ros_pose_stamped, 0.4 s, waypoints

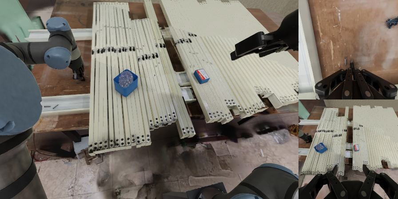R 375 -367 418, 46 -1 -89, 1 -100 2, 87. L 698 173 13, 1 0 -100, 99 -15 1, 3. Camera 131 -21 657, 50 -19 -84, -20 -97 10
right_pose: {position: {x: 0.3753, y: -0.3672, z: 0.4179}, orientation: {x: 0.971, y: 0.009, z: 0.237, w: 0.007}}
right_gripper: {position: 0.0871}
left_pose: {position: {x: 0.6983, y: 0.1730, z: 0.0132}, orientation: {x: 0.759, y: 0.652, z: 0.001, w: 0.004}}
left_gripper: {position: 0.0026}

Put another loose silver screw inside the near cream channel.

left_pose: {position: {x: 0.6885, y: 0.1750, z: 0.0532}, orientation: {x: 0.757, y: 0.654, z: 0.001, w: 0.004}}
left_gripper: {position: 0.0000}
